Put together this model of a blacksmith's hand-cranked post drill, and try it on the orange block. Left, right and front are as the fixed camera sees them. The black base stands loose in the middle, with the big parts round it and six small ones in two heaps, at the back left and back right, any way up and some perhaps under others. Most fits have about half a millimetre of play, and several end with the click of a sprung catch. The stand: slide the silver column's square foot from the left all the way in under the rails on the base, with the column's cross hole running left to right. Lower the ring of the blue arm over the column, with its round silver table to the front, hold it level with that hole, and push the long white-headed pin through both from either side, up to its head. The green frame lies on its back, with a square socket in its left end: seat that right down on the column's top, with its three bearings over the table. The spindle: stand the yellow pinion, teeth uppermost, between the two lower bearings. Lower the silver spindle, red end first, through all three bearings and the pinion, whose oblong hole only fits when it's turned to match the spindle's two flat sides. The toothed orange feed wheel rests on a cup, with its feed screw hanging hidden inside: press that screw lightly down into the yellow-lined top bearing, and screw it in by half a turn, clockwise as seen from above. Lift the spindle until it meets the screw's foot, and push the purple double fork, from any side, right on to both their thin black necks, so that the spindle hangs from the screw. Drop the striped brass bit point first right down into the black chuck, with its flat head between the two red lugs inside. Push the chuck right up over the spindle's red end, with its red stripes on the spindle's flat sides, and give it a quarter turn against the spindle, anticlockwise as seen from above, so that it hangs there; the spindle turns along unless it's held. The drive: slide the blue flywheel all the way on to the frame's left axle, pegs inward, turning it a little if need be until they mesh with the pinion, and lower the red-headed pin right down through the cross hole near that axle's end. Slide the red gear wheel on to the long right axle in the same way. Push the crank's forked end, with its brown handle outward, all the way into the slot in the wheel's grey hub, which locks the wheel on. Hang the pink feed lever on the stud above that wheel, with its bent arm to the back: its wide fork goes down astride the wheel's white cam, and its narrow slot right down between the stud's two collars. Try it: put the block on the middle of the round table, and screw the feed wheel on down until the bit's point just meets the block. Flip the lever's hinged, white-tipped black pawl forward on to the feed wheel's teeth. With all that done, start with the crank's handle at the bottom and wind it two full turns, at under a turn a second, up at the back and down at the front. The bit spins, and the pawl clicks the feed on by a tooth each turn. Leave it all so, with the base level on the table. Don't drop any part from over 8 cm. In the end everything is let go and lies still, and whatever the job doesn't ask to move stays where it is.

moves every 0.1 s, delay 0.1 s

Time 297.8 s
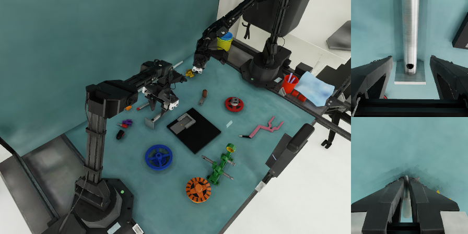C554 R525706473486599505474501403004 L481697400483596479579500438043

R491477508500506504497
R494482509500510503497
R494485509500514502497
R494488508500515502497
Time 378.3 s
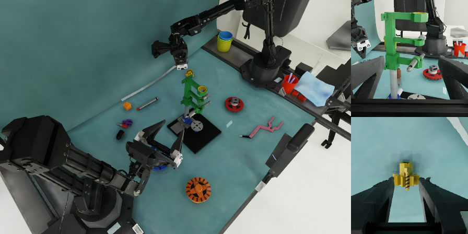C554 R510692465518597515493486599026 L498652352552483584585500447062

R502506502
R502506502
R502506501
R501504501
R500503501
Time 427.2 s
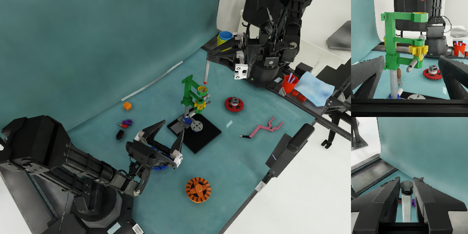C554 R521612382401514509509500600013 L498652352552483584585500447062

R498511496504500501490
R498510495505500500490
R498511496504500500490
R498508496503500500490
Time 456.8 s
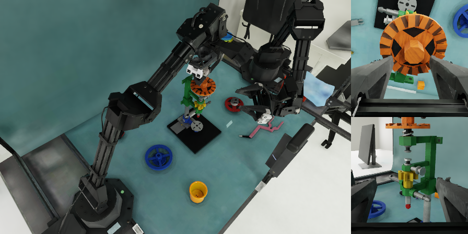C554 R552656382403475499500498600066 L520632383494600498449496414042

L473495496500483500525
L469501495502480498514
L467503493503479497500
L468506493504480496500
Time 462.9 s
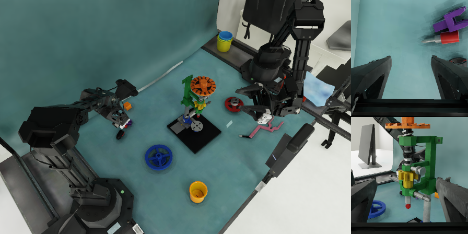C554 R552656382403475499500498600066 L434698391482595525576530443045

L498498511494517511500
L502497509493517510500
L503497508493517510500
R495508503501498500460 L505496507493517510500
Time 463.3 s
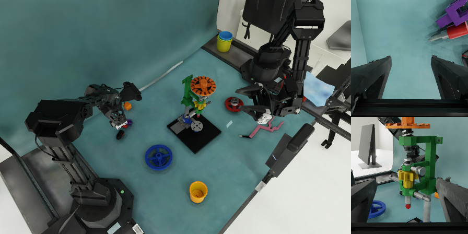C554 R552656382403475499500498600066 L433699393475595520559531426045

R491515506502495499460 L506495506493516510500
R489523508503493498474 L509494506492516510500
R486526509503493497493 L511494505492516510500
R485530510504492496500 L513494504492516510500
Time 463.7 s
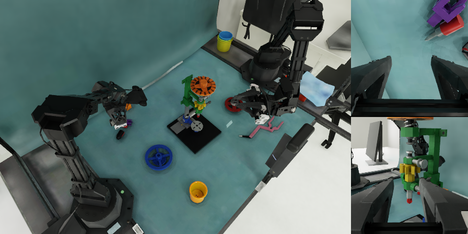C554 R549662383403477491491496600027 L435700393467593515539528412045

R484534511504490495500 L514493504492516509500
R481536511503491493500 L516492504492516509500
R478534510502492492500 L517492503492515510500
R475532508501494492500 L521491503492515510500
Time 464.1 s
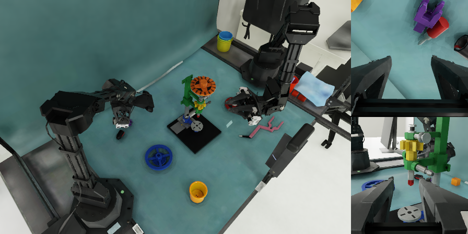C554 R545671385404483480480495598027 L438700393460591511521521404045

R474530507501495492500 L523491502492515510500
R471520502499497494500 L528490501492515511500
R472511497498498496500 L529490501493514511500
R480505497 L522491502495510508500
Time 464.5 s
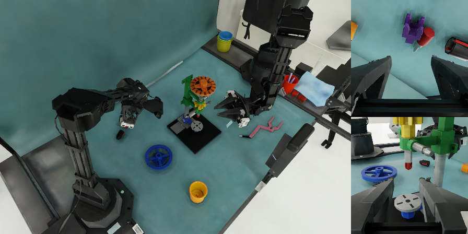C554 R535680386404491473474498596027 L447699392450586508499509400045

R485502496 L519491503497507506500
R488501496 L516491503498505506500
R488501498 L517491502498506505500
R488500499500501499500 L517491502499506504500
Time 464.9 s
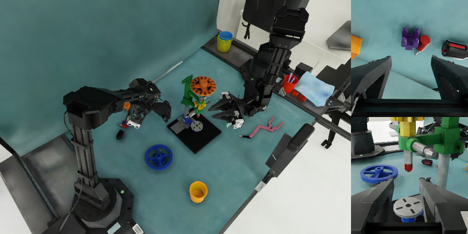C554 R531681385404492473473499596027 L453698392445583507492503400045

R490501499 L514491502500504504500
R492500500 L509491503501503503500
R493500500 L506495502500502502500
R493500499 L504498502500501502500
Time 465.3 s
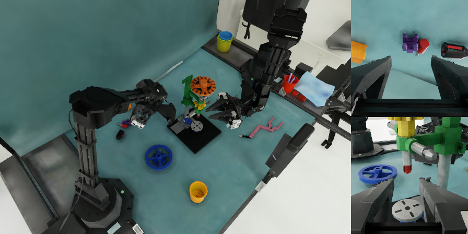C554 R529681384404493472472499596027 L455698392442581508488501401045

R491501500500500500500 L505500501500501503500
R491501500 L505500501500502503500
R493500500 L505496502
R495500501 L504494503
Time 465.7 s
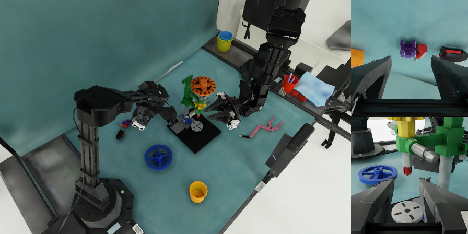C554 R527681384404493472472498596027 L455700391440580507487498401045

R497500500 L504492503
R497499500 L504493503
R497500501 L503493502
R498499501 L503493502
L503493502
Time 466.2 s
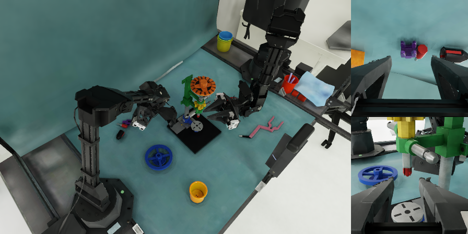C554 R527681384404493472472499596027 L456700391440579507486498401045

L502494502
L501495501
L501496502
L500497501
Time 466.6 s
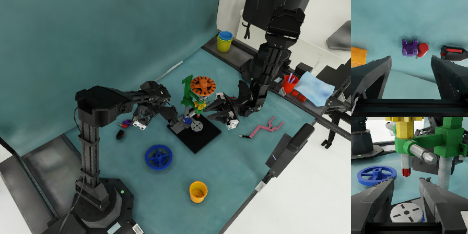C554 R526681384404492472472499596027 L456699392439579508486499401045

hold
hold
hold
hold
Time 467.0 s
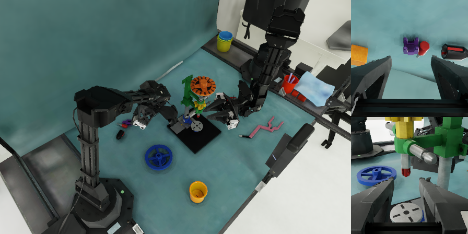C554 R526681384404493472472499596027 L456699392440579508486500401045

hold
R495500498 L494507499
R492500497 L489512498499499500500
R491500496 L486516495
R490499496501499500500 L484518495497499501500
R490499496 L485518496497499501500
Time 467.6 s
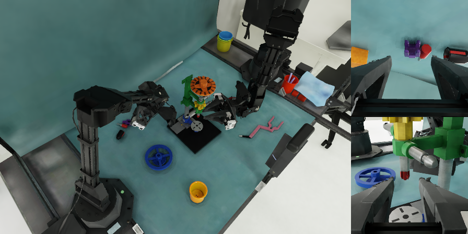C554 R523681384404493472472499596027 L455701392441580509486501401045

R491499496 L487517496497499502500
R493499497 L490515495497499502500
R494499496 L492514497
R494499496 L493513497498500501500
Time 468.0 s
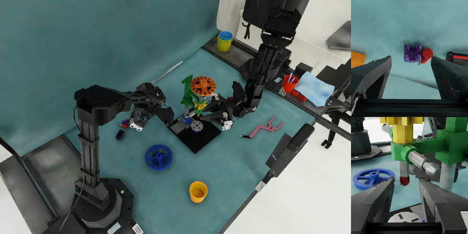C554 R520681383404493472472498596027 L453704393441580509486501401045

R492499497501500500500 L494513498
R492498497 L494513498
R495499497 L494511497
R498499498 L494509497
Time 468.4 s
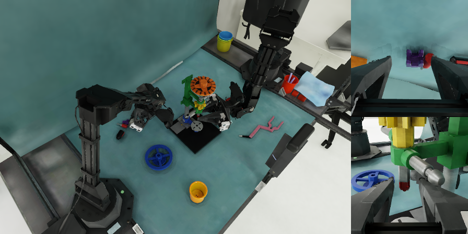C554 R518681382404493472473498596027 L453705394441580510485502401045

R500499498500500501481 L494508496498499501463
R500499498500500501481 L495507496498499501463
R501499498500500501491 L494507496498499501476
R501498499 L494507496498499501489
